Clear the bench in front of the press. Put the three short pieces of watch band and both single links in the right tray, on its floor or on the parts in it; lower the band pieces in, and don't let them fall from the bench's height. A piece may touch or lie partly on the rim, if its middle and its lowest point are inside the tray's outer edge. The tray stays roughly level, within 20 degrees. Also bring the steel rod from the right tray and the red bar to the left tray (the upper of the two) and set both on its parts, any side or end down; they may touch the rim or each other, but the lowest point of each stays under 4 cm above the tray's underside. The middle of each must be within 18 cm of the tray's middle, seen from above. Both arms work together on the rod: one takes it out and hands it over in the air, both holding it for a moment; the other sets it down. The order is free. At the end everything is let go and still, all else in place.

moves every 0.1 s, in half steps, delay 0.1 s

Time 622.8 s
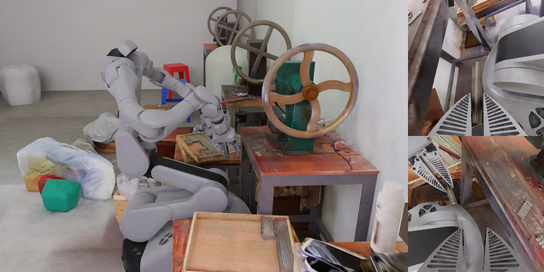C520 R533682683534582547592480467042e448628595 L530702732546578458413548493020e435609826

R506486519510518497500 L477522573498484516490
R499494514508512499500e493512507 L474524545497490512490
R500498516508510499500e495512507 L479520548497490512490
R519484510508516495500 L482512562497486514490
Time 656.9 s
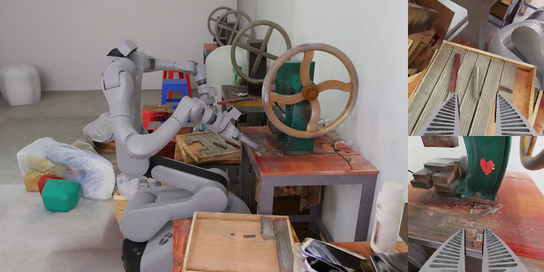C520 R556668673580556522528498404034e432652615 L514690816527591468422501438072e410589831

R507492511e517490490
R515488505
R511490507500500500500
R509488509
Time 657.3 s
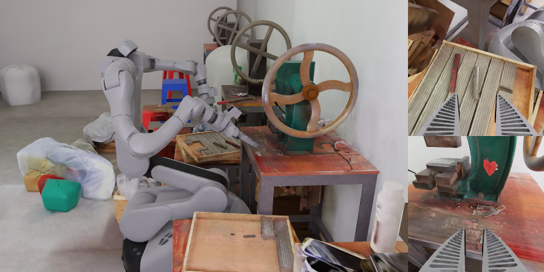C520 R557668675580556522528498404034e434651615 L514690816527591468422501438072e410589831

R507490505
R504494504
R502496502
R502496502
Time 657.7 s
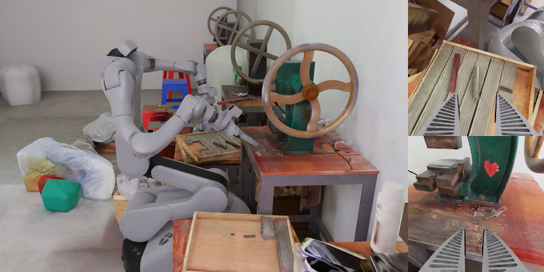C520 R557667676580556522528498404034e436651615 L514690816527591468422501438072e410589831

R502496502
R502496502
R502496500
R502496500
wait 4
R523506506500500500496
R545510511
R558510512500500498494
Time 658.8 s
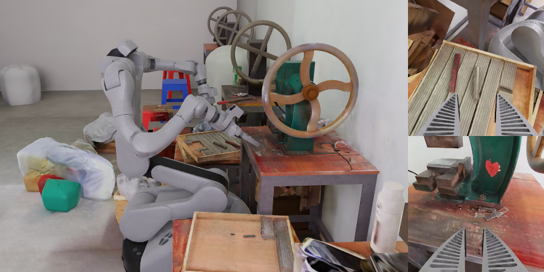C520 R560668677579557523529498404032e438650616 L514690816527591468422501438072e410589831

R558508512
R549516509
R541520508
R525518505
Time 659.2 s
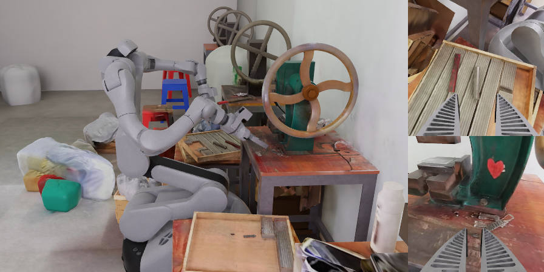C520 R570672679579556523529497404027e443649619 L514690816527591468422501438072e410589831

R514512501
R506508499
R504506498
R502504498500500500495
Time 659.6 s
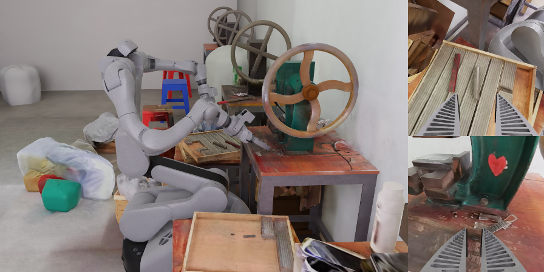C520 R572674680580556523529498404027e444649620 L514690816527591468422501438072e410589831

R502502498500500500495
R502502496500502500494
R502502496500502500494
R500502498500500500494
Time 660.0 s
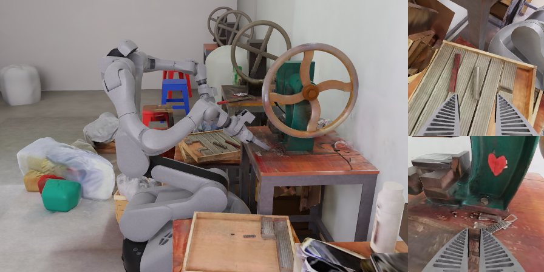C520 R572675680580556523529498404019e444649620 L514690816527591468422501438072e410589831

R500500498500500500494
R500500498500500500494
R500500498500500500495
R500500498500500500495
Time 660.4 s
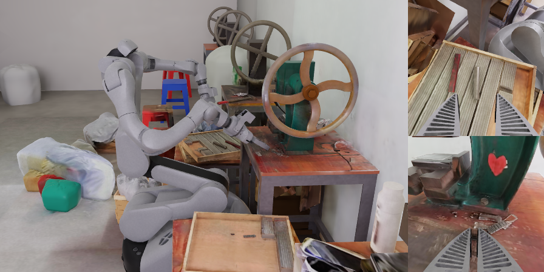C520 R572675680580556523529498404011e444649620 L514690816527591468422501438072e410589831

R500500500500500500495
R500500500500500500495
R500488500500500500507
R500474500
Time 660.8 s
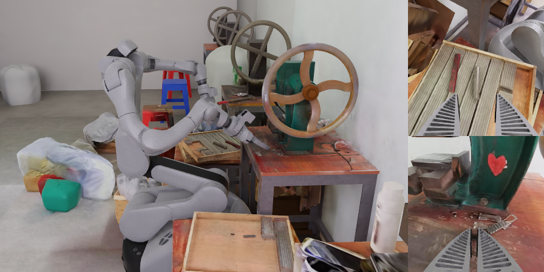C520 R572674680580556523529498404011e444649620 L514690816527591468422501438072e410589831

R490460501
R482450500
R486470501
R494490505
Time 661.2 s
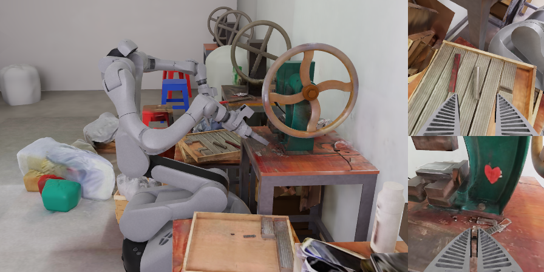C520 R571668679580556522528498404011e445648620 L514690816527591468422501438072e410589831

R498498504
R498498504
R498498504
R498498504
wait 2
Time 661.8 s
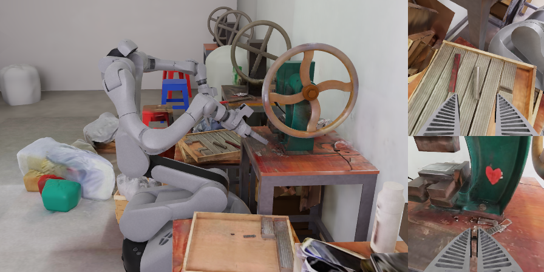C520 R570667679580556523529498404011e445648619 L514690816527591468422501438072e410589831

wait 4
R481498476500502500500
R465498451500506500500
R453510438498508502500
R464514460
R466518459500504502500
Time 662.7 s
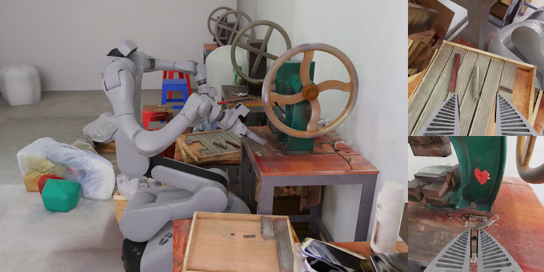C520 R565664671581555520525498403011e439649615 L514690816527591468422501438072e410589831

R460518446500506502500
R454522440500506502500e441496450
R468518459e458494462
R471526457498504502500
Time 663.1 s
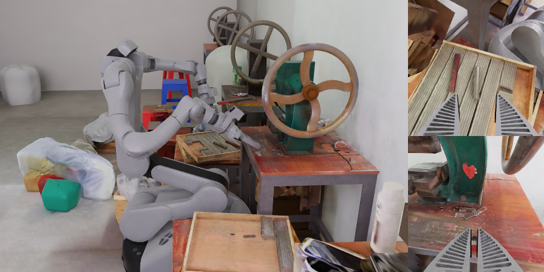C520 R558666661582555517522498402011e430649608 L514690816527591468422501438072e410589831

R470530447500506502500
R465536437500508502500
R473530457
R476538460498504502500
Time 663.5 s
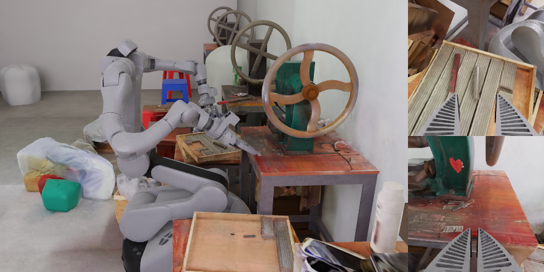C520 R553669651582555514518498402011e421648602 L514690816527591468422501438072e410589831

R481542448498506502500
R476552440500506502500
R482540458
R480546460500506504500
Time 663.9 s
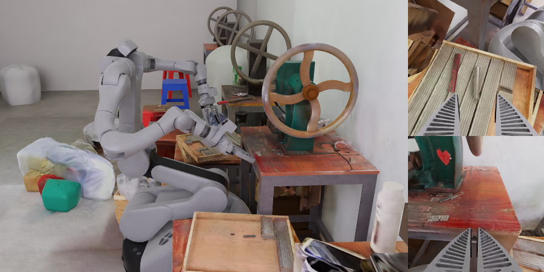C520 R550675642583555512515498401011e411646599 L514690816527591468422501438072e410589831

R483548448498508502500
R480554440498508502500
R484542459
R484542459500504502500
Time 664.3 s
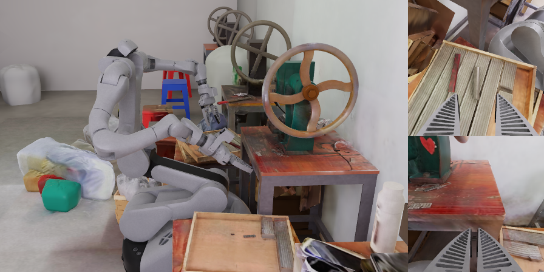C520 R547683632583556508511498401011e404645597 L514690816527591468422501438072e410589831

R483544448500506500500
R478556440500506502500
R482542460
R484540457498506502500
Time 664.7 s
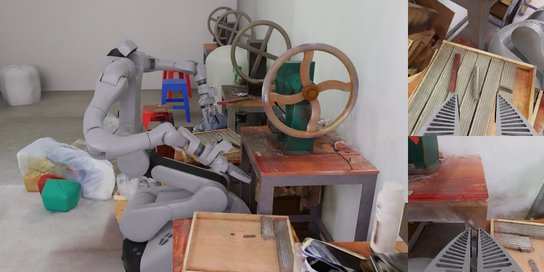C520 R545690623583556506508499400011e397643596 L514690816527591468422501438072e410589831

R484544447498506500500e469500507
R480552440500506500500
R482540460
R482540460500506502500
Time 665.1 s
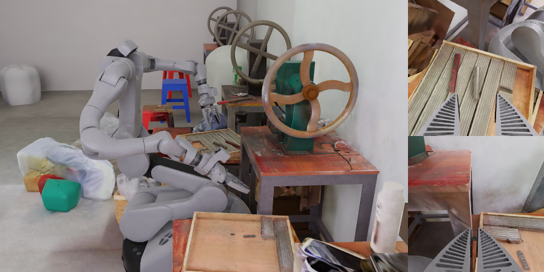C520 R542697614583556502504498400011e392643596 L514690816527591468422501438072e410589831

R485544449500506500500
R480552442500506502500
R484536457
R486534457498506500500
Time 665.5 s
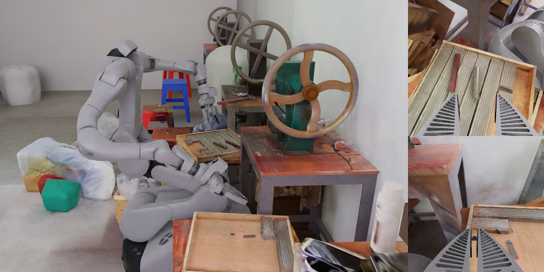C520 R540705605583556500501499400011e389642597 L514690816527591468422501438072e410589831

R484542447498506500500
R478552444500506502500
R482538462
R487548473500504500500
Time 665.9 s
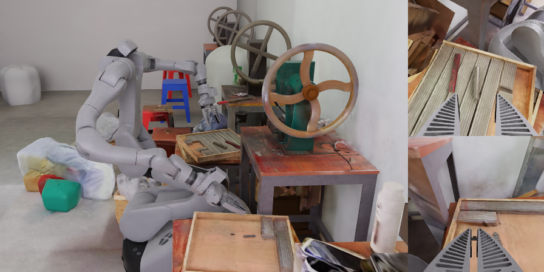C520 R538712595583556496497498400011e387643598 L514690816527591468422501438072e410589831

R489564475
R491566471500504500500
R498536478
R501520492500502498516
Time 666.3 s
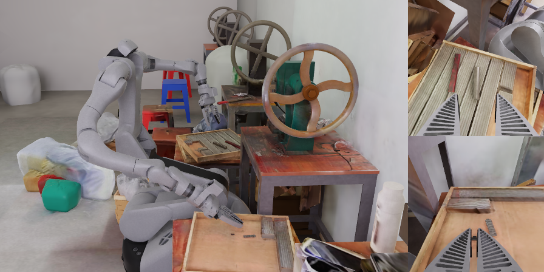C520 R535723590582557494494498400011e387645601 L514690816527591468422501438072e410589831

R502516500500500498516
R500510500500498500510
hold
R502498498
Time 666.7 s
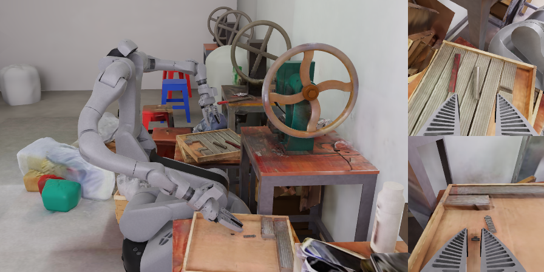C520 R535726590583556494494499400026e388646602 L514690816527591468422501438072e410589831

R500496498
R500486498
R498478498
R494460501
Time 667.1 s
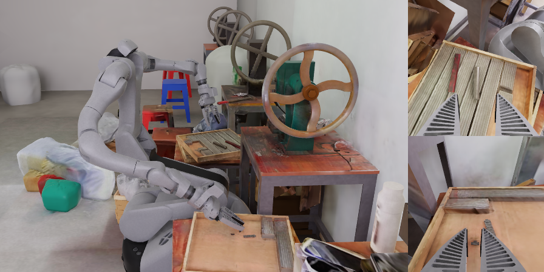C520 R536723589583555494494499400026e387645601 L514690816527591468422501438072e410589831

R492440501
R490464505
R488500505
R492510501
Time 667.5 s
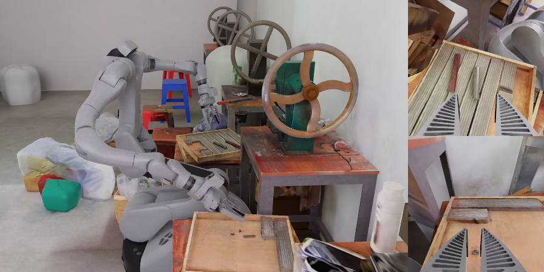C520 R536714589583555494494499400026e386642598 L514690816527591468422501438072e410589831

R494508501
R494508501
R494508501
R494506501
R496504500
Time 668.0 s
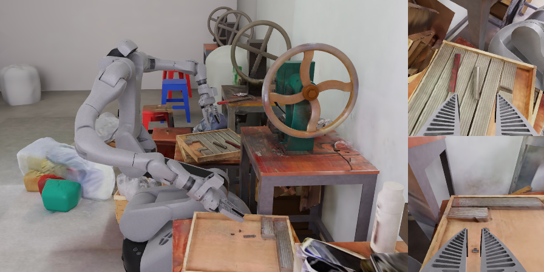C520 R536714589583556495494498400026e386642598 L514690816527591468422501438072e410589831

hold
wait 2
R504476538500498498505
R508452574500494498505
R510440594500490498508
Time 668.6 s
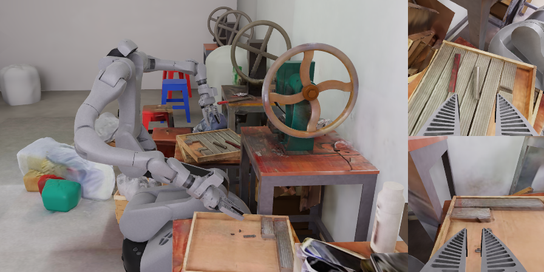C520 R536712594583556495495498400029e385642598 L514690816527591468422501438072e410589831

R511438589500490496506
R513436591500490496508
R513436591502490496506
R518432593501490494509
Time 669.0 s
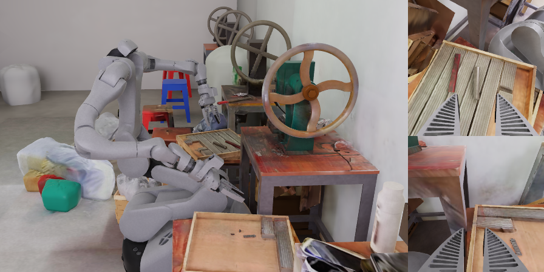C520 R537701612584555501502498400038e386642597 L514690816527591468422501438072e410589831

R515432591499492494507
R517430591500492496508
R520428592502490496506
R521426590501490494508
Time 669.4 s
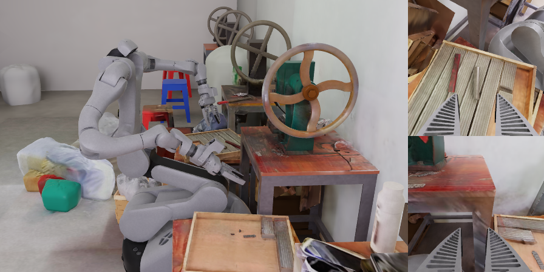C520 R539690631584553506508498400049e391644598 L514690816527591468422501438072e410589831

R519426590499490492506
R519424590499490492508
R519422590501492494506
R521420588501492494508e569534543
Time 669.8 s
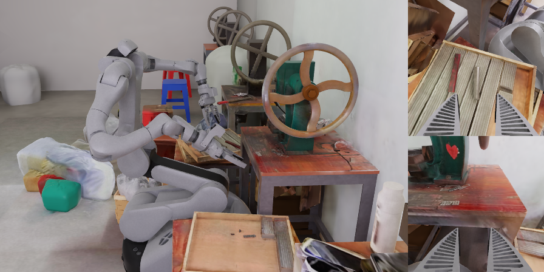C520 R541678649585552512515498401058e400648601 L514690816527591468422501438072e410589831

R523420590501490492506
R518446554501494494500
R514468517
R506486501
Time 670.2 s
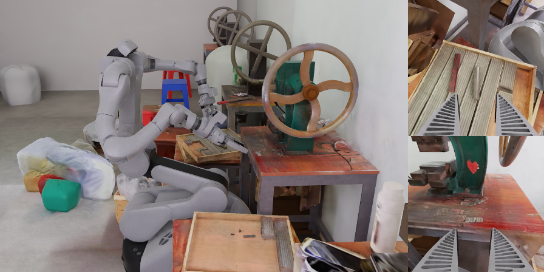C520 R543668662585549516519498402064e410653608 L514690816527591468422501438072e410589831

R502492502
R502492502
R502492502
R502494500
hold
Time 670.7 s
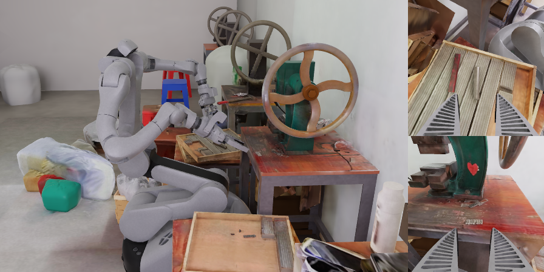C520 R543667663586549516519498402064e412653608 L514690816527591468422501438072e410589831

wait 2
R527502505
R553508511
R567508509500500498495
R567506507500502498495
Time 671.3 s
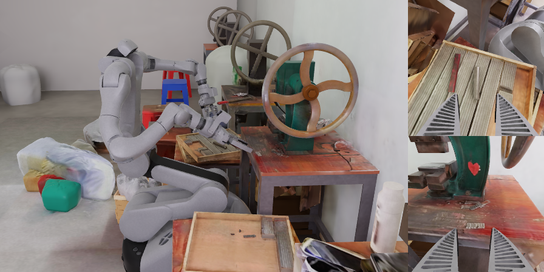C520 R549669665585549517520498402064e416654610 L514690816527591468422501438072e410589831

R559514506500502498495e540508532
R551522507e527508527
R525520507
R512510501
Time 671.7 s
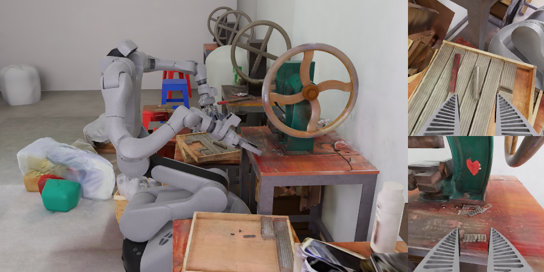C520 R560672666586549516520498402058e423655615 L514690816527591468422501438072e410589831

R508510499
R506510499
R504508498
R502504498500500500495
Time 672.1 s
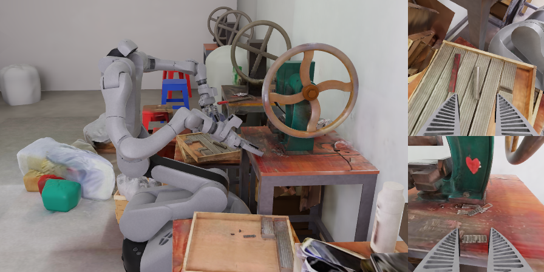C520 R561674667586548516520498402058e423655615 L514690816527591468422501438072e410589831

R500504498500500500495
R500504498500500500494
R502502498500502500494
R500504496498502500494
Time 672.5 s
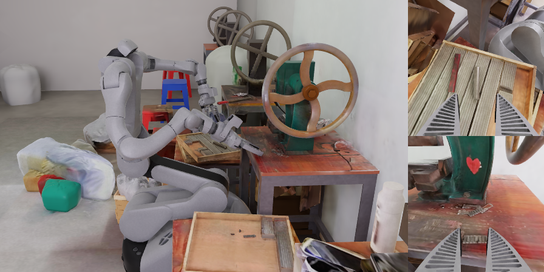C520 R561674667586548517520498402050e423655615 L514690816527591468422501438072e410589831

R500504498498500500494
R500502498500500500494
R500502498500500500494
R500502498500500500494
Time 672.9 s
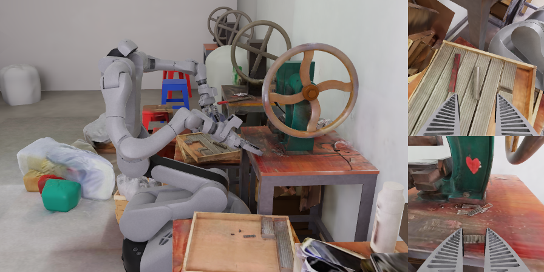C520 R561674667586548516520498402043e423655615 L514690816527591468422501438072e410589831

R500502498500500500495
R500502498500500500507
R500488500
R500476500
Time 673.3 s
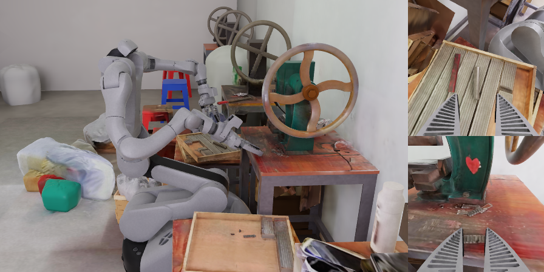C520 R561674666586548516519498402042e423655615 L514690816527591468422501438072e410589831

R490458501
R482448500
R486466503
R495488507e503504512
